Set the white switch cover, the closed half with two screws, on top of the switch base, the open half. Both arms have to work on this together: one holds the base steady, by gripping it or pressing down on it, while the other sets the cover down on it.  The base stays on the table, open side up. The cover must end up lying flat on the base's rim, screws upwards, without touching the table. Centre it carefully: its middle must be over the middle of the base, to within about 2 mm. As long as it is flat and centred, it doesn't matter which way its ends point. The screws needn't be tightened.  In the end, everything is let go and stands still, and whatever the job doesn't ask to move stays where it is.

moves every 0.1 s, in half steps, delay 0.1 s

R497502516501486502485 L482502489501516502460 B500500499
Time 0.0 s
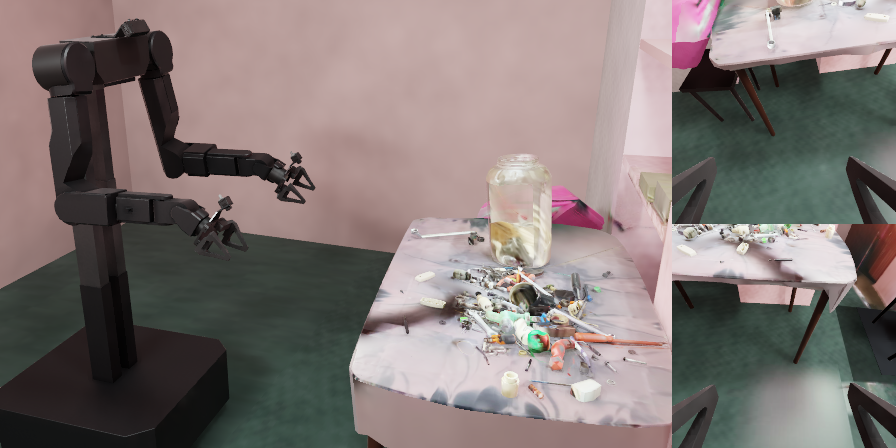C520 R438665652579552467471485406099e323643680 L478667779583553484473514405100e367643820

R491508530503474501485 L462510478502534506460
R482510531501470502492 L453508483505538503463
R477514528501470502500 L452510481505538503484
R481512533501468502500 L451508471502540506500
R483510533501470502500 L452506473503540503500
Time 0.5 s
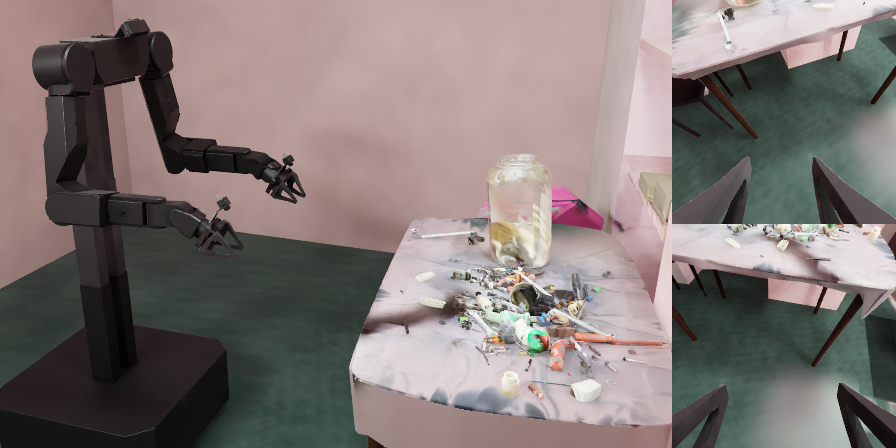C520 R437668661584553488494488401083e319642675 L470668773574556462446513417047e367640830

R480512531501470502500 L454508479505540503500
R479516534501468504500 L449512476504540505500
R479518532502470506500 L450512476504538505500
R482518529501470504500 L452514475504538505500
R484520530501470504500 L453514477504540505500
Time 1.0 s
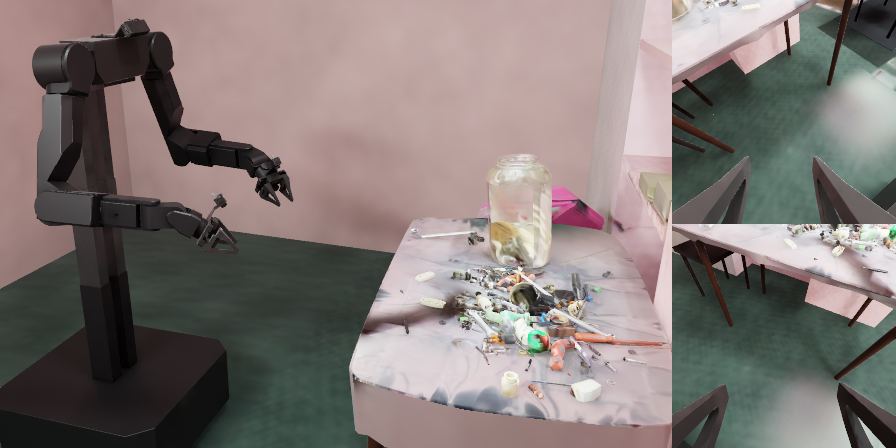C520 R434668672583553514523490403083e317638666 L458669767554558439420513441047e370635840

R485520526502470506500 L458514480504538507500
R491510526501470502500 L463514482504536507500
R493510523501470502500 L460516479504538505500
R489514526501470504500 L458518480504538505500
R489516524501472504500 L461518483506538506500
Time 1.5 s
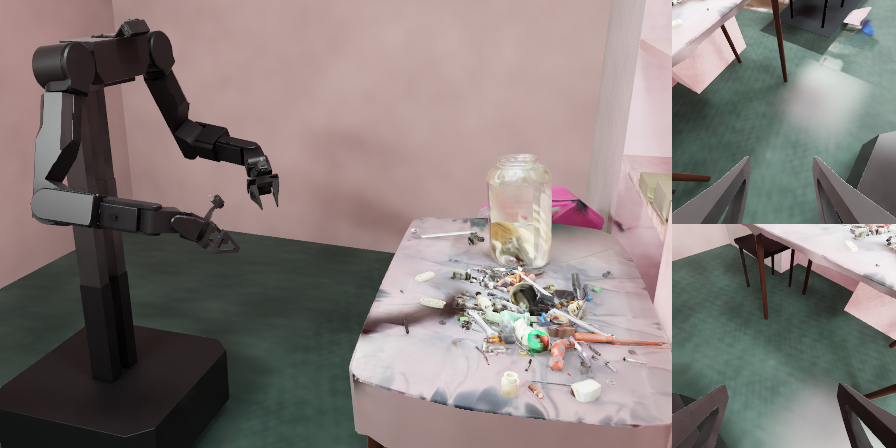C520 R430672682575554539550493414083e319634659 L446671760527560425404510474047e378630846

R491514524501472504500 L461518483506538506500
R489514524501470504500 L464518484506536505500
R490512522501470502500 L460520485506538505500
R490514520501472502500 L459520483506538506500
R488516521501472504500 L464518484508536506500
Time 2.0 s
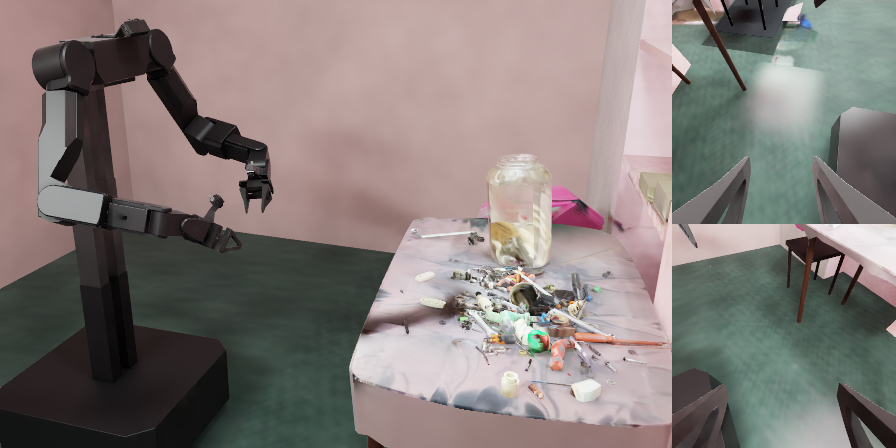C520 R427674693560553560572496431083e326631654 L434673754497562422401507510047e388626845

R488518523500470506500 L463518482506536505500
R495512506499484504500 L477514488503522503500
R499510503499488503500 L477512488504520505500
R490512509501482502500 L470512484504524505500
R493510513499482503500 L473512479503524503500
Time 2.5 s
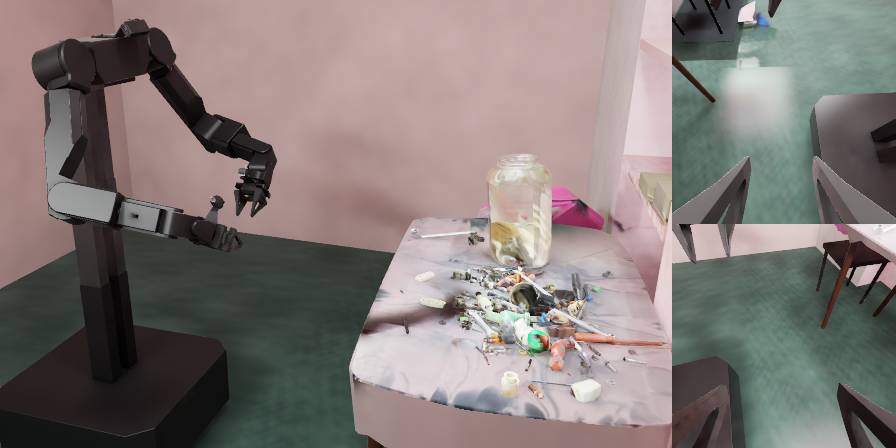C520 R424676700545553572585498448083e334628651 L427675752475564427406503535047e397622841

R500504500499492503500 L483508484501514502500
R499504503501492502500 L486508490503510503500e527484492
R495508506501490502500 L483510493503512503500e531480492
R497506505501490502500 L485508498504516501500
R499504504501492502500 L491514505506512500500
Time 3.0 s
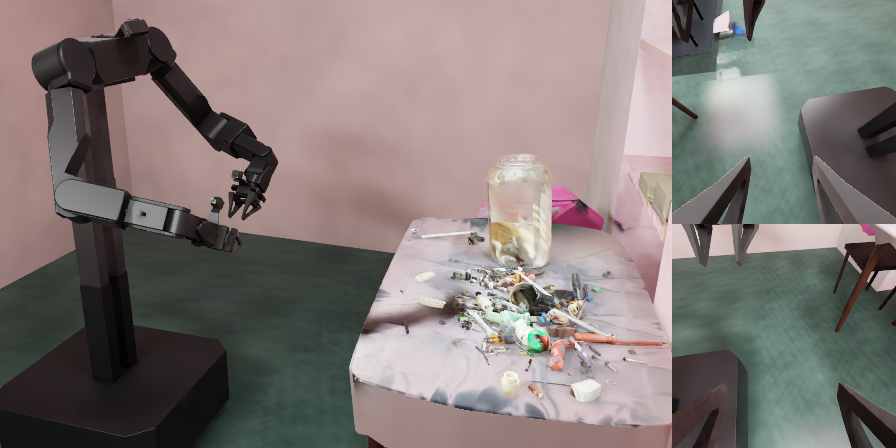C520 R423677702537553576590499457083e338626650 L422675747464563431412502547047e403620838

R497506505501492502500 L487512500505512503500
R497504509501490502500 L487512498504512501500
R500502506501494502500 L492506496503508501500e524484490
R505500503 L494504494e518486492
L499506503
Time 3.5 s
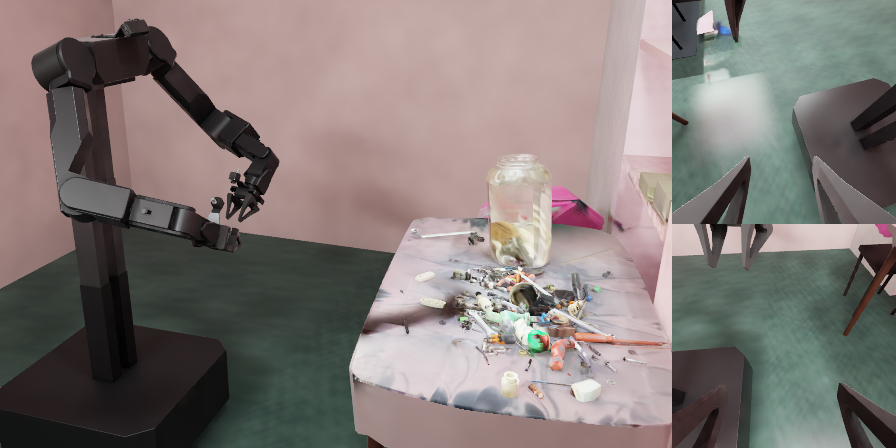C520 R422678704532553579593499463083e341625650 L419676746458563435416501555047e407618836

L502508508
L500508508
L500508506
L500508506
L500508506
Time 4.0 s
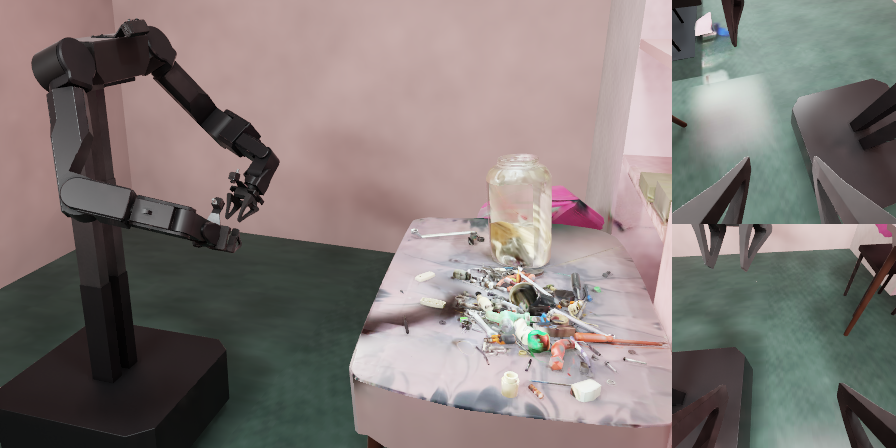C520 R423678704532553579593500463083e342625650 L419676746458563435417501555047e408617835

L502506506
L501502504
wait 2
B505499500
B510499500
B515499500
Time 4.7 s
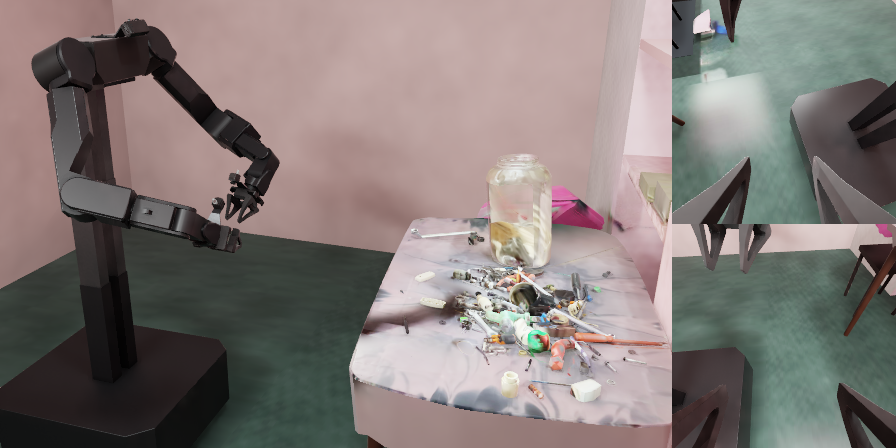C520 R423678704531553579593500463083e342625650 L419677747457563435416500555047e408617835

B518498500
B520498500
B520497500
B520497500
B520497500
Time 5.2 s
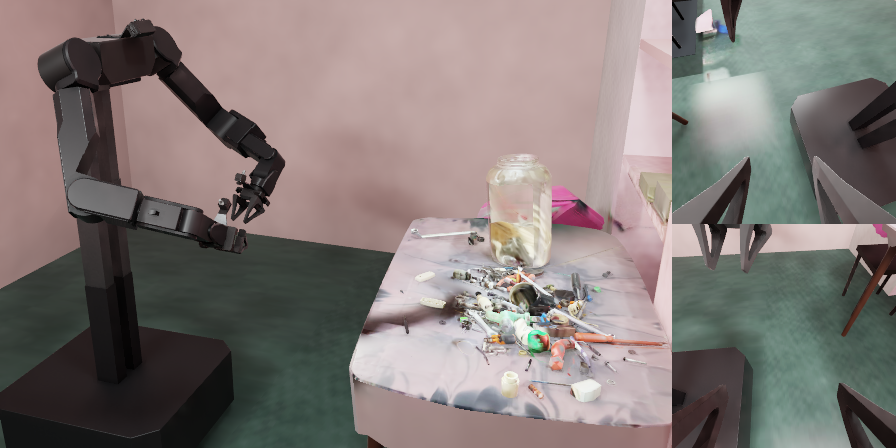C520 R428678702531553579593500463083e347625648 L425677745458563435416500555047e413617834

B520497500
B520497500
B520497500
B520497500
B520497500
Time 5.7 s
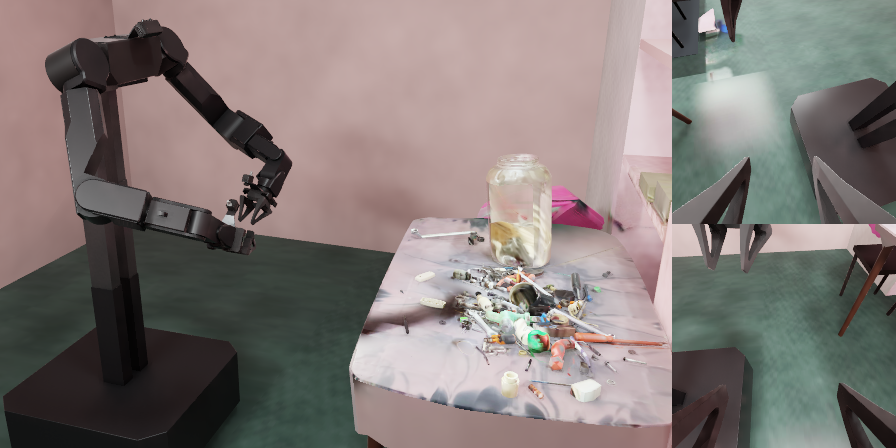C520 R434678700531553579593500463083e353625645 L430677742458563435416500555047e419617831

B520497500
B520497500
B520497500
B520497500
B520497500
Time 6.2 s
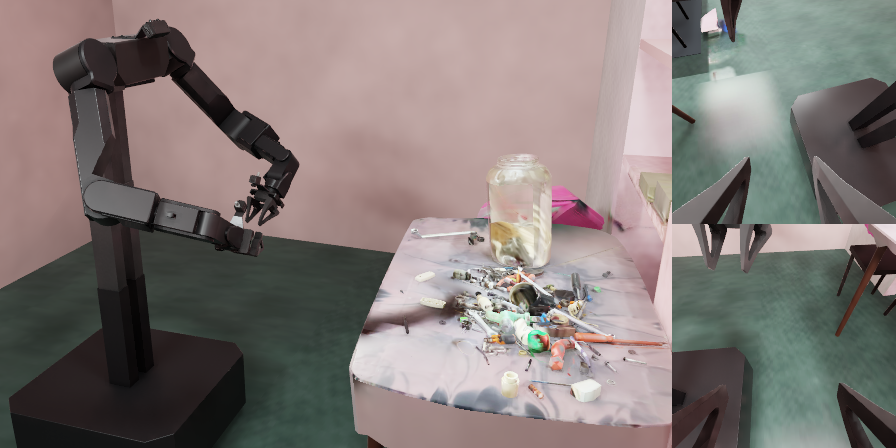C520 R439678697531553579593500463083e359625643 L436677740458563435416500555047e425617829

B521497500
B521497500
B521497500
B520497500
B520497500
